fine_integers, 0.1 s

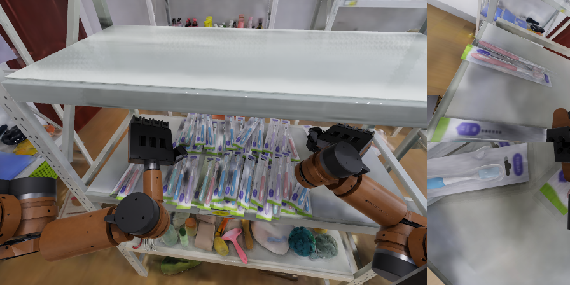R 608 -514 35, 9 -6 -99, 1 100 -6, 0, tips -98 -84 138, -95 -108 133, -45 -73 87, -37 -90 44, -18 -109 36. L 660 155 92, 40 28 -87, 65 59 48, 51, tips -97 74 149, -105 127 149, -80 144 148, -36 90 43, -18 109 35. Base. Head -6 42. Camera 94 -6 605, 74 -7 -67, -10 -99 -1
60845,-51389,3522,119,30471,-877,0,-9781,-8382,13843,-9514,-10761,13321,-4480,-7292,8710,-3676,-9019,4380,-1828,-10880,3622,65990,15458,9220,11560,25643,6241,5147,-9736,7378,14929,-10519,12663,14944,-8037,14388,14799,-3642,9019,4308,-1814,10895,3520,0,0,0,-1033,7294

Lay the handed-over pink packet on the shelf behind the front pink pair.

60958,-51429,4609,118,30408,-894,0,-9774,-8327,13911,-9489,-10751,13375,-4453,-7270,8741,-3705,-9039,4332,-1845,-10886,3578,66000,15435,9205,11555,25655,6260,5056,-9742,7380,14928,-10564,12719,14946,-8038,14389,14796,-3649,9025,4297,-1860,10932,3451,0,0,2,-1029,7289
